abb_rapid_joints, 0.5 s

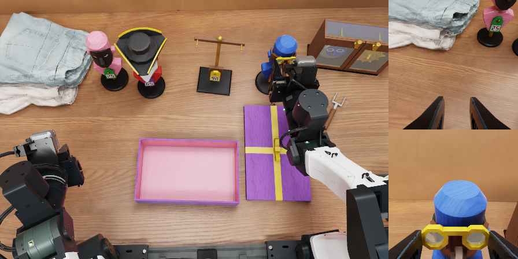R joints 8 89 34 46 6 1, 441 -203 198, 99 3 -16, 3 -100 0, 52. L joints 25 34 33 -34 12 8, 234 320 205, 81 15 -57, 19 -98 1, 22. Camera 34 33 899, 33 -1 -94, -2 -100 0
T_ROB_R: MoveAbsJ [8.4,89.3,33.7,46.3,6.2,1.3], vmax, fine, tool0;
T_ROB_R: g_MoveTo 52.1;
T_ROB_L: MoveAbsJ [25.3,34.4,33.1,-34.4,11.6,8.1], vmax, fine, tool0;
T_ROB_L: g_MoveTo 21.6;

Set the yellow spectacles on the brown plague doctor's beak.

T_ROB_R: MoveAbsJ [8.2,89.6,33.2,47.3,7.1,2.4], vmax, fine, tool0;
T_ROB_R: g_MoveTo 46.6;
T_ROB_L: g_MoveTo 21.8;
